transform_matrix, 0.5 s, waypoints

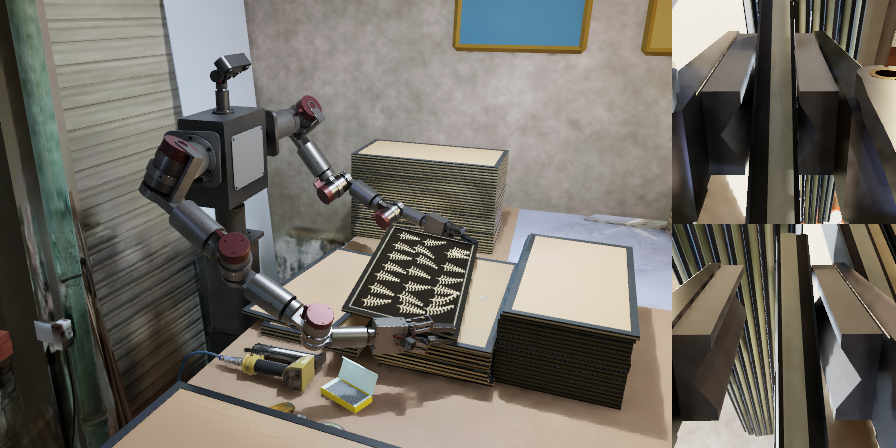R 747 -323 146, 84 54 -10, -13 2 -99, 24. L 732 249 168, 87 -47 -13, 13 -4 99, 11. Camera 935 -1678 932, -32 88 -34, 94 34 0
right matrix: 0.532 -0.130 0.836 0.747 -0.842 0.022 0.539 -0.323 -0.088 -0.991 -0.098 0.146; gripper: 0.024
left matrix: 0.474 0.126 0.871 0.732 0.880 -0.040 -0.473 0.249 -0.025 0.991 -0.130 0.168; gripper: 0.011

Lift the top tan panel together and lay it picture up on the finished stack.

right matrix: 0.538 -0.106 0.836 0.742 -0.842 -0.012 0.540 -0.336 -0.047 -0.994 -0.096 0.151; gripper: 0.023
left matrix: 0.478 0.119 0.871 0.733 0.879 -0.057 -0.474 0.273 -0.007 0.991 -0.131 0.159; gripper: 0.000
